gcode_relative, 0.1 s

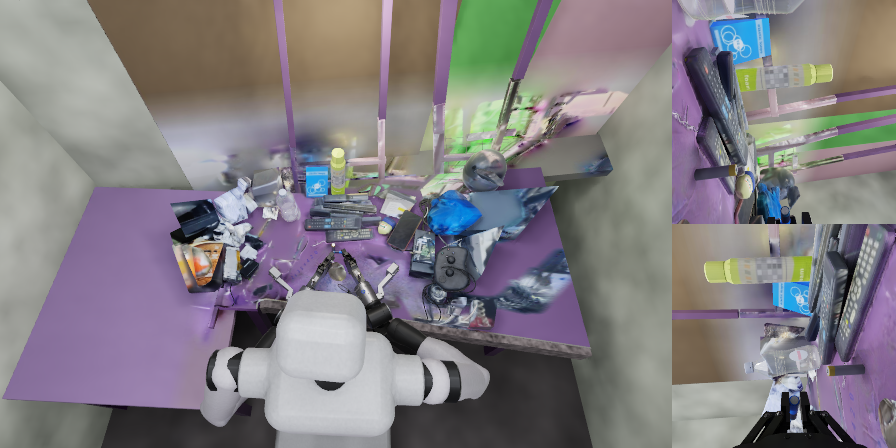R 464 -17 104, 87 48 -7, -8 0 -100, 9. L 444 28 106, 87 -49 5, -8 -3 100, 25. Camera -127 -18 1342, 50 3 -87, 5 -100 0

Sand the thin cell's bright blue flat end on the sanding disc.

T1 G91 G1 X0.0 Y0.0 Z0.0 A0.0 B0.0 C0.0 S0.0
T2 G91 G1 X0.8 Y-2.5 Z-0.9 A-0.7 B0.1 C-0.9 S26.0
